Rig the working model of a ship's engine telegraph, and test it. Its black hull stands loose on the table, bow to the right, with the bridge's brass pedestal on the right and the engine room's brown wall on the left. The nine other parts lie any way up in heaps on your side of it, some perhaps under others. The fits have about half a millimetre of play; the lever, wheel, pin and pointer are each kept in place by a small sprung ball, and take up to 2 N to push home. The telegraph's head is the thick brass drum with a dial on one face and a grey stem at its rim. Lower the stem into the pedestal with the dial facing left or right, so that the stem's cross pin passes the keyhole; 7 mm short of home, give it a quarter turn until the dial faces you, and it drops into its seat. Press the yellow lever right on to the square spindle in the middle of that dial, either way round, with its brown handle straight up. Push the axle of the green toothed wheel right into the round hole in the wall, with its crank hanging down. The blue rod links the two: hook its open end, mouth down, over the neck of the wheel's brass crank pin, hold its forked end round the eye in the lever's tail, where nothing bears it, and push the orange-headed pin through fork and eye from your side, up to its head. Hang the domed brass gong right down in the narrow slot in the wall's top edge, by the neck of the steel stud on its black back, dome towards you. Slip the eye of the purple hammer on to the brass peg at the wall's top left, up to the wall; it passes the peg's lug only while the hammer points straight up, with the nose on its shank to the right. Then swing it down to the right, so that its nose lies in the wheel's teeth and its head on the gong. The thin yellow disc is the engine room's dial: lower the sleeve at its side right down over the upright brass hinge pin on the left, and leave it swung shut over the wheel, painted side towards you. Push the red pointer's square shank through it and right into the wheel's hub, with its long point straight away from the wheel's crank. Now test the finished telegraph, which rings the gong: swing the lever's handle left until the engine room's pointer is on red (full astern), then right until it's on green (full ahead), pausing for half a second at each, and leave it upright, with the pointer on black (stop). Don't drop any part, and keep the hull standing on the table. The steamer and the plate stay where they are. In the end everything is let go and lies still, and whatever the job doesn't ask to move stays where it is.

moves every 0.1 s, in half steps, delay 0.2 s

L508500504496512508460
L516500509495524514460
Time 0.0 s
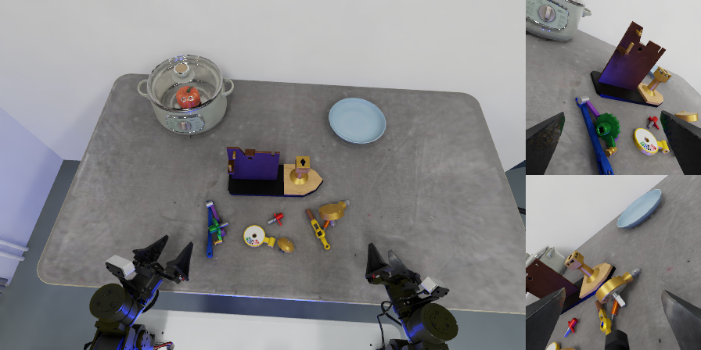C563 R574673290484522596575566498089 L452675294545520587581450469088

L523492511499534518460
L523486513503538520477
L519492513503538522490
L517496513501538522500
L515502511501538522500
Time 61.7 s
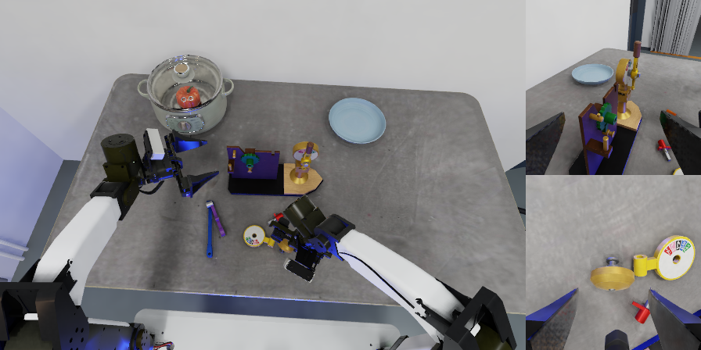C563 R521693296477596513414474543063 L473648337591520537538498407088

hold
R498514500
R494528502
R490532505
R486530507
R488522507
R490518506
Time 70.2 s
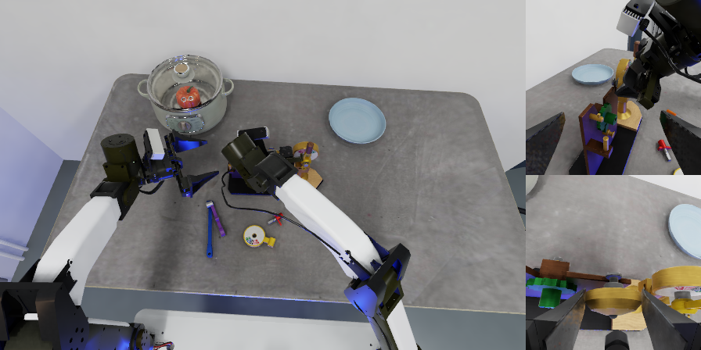C563 R509661348519571568597475499050 L473648337591520537538498407088

R508500510506504496490
R508500510506504496490
R506496508
R504498504
hold
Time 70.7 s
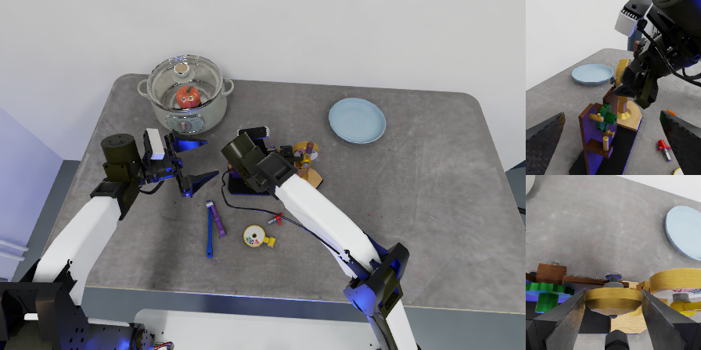C563 R510660349521569569596474497050 L473648337591520537538498407088

hold
hold
hold
R500506498
R502510498
R502508498
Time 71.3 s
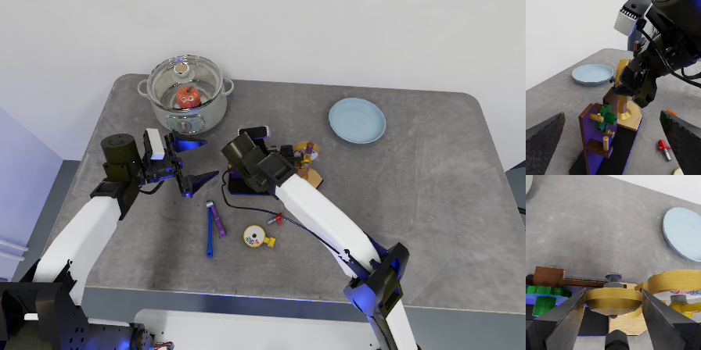C563 R510662349522569569596473497050 L473648337591520537538498407088

R500498498
R500498500
R500500500
R500500500
R500500502
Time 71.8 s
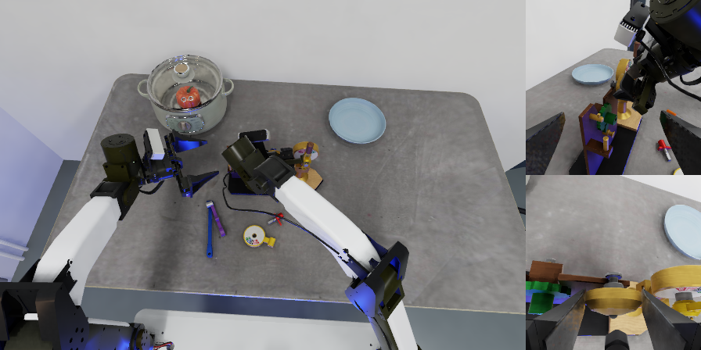C563 R510664349522569569596473497050 L473648337591520537538498407088

R500500500
R500500500
R500500500
R500498500
R500500500
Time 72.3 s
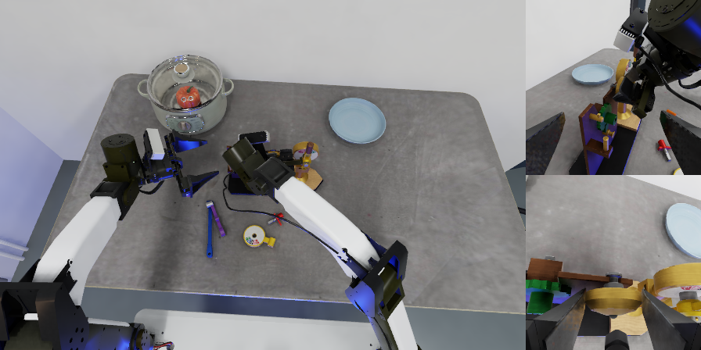C563 R510665349522569569596473497050 L473648337591520537538498407088

R500504500
R500506500
R500506500
hold
R500502498
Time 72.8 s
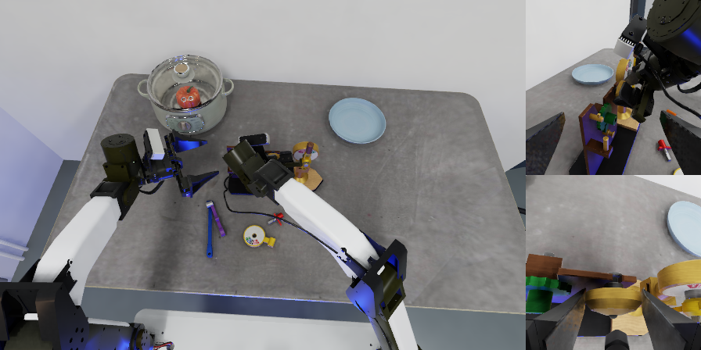C563 R510667349522569569596473497050 L473648337591520537538498407088

R500504498
R500504498
R500504498
R500504498
R500504498
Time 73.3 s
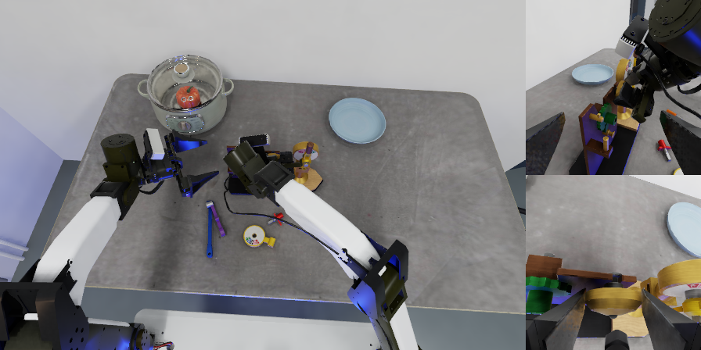C563 R510667349521568570596473496050 L473648337591520537538498407088

R500504498
R500504498
R500504498
R500504498
R500504498
hold
R500504498
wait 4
R500502498500500500514 L489504479496492504500
R500502500500500500509 L478508455494482508500
R500500500500500500506 L471512439491474510500
R498492504 L467518438489472511500
R498492504 L471518447489476511500
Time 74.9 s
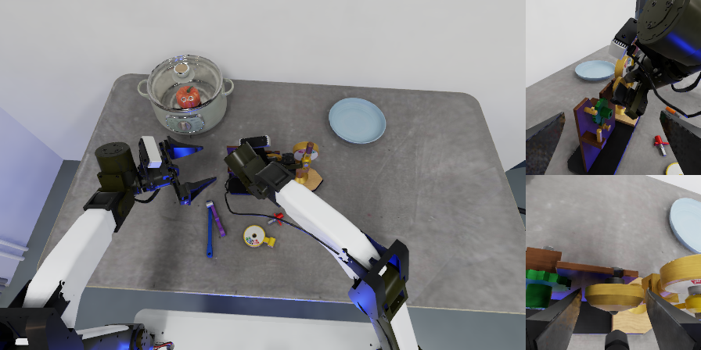C563 R511669348521570568596473497058 L470648329586524545546499411088

R496480494 L469518445487474511500
R493470484 L467520438487472511500
R493470478 L469518443486474509500
R476484467496496502500 L469520443486474509500
R462500458488490505500 L467520438485472511500
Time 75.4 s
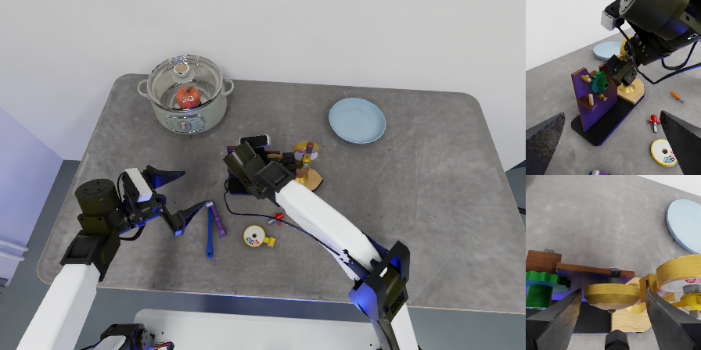C563 R509665346521569569596474497058 L462650314572535560565499424088

R460506458486488505500 L469518443486476509500
R454524460482486507500 L469522443486474509500
R448538461480484507500 L469522438487472511500
R452540464480484507500 L471518441487474511500
R452538460478484507500 L473518451486480509500
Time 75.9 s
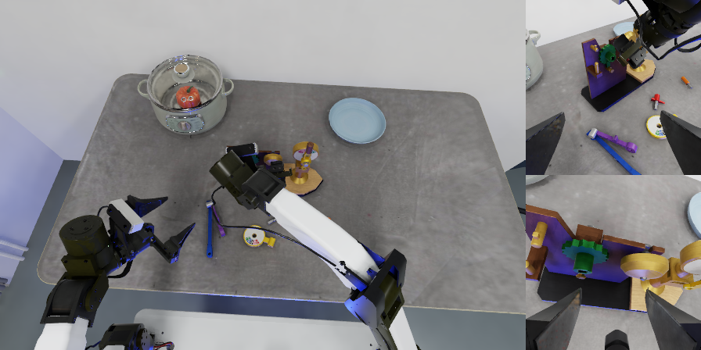C563 R500668337512577563597478508058 L456652301556544570578501437088

R448536455478484507500 L478516457488482507500
R454536456478484507500 L482510465492484504500
R456534454478484507462 L489504481496490502500
R451534448478484507462 L494502492
R456532452478486505477
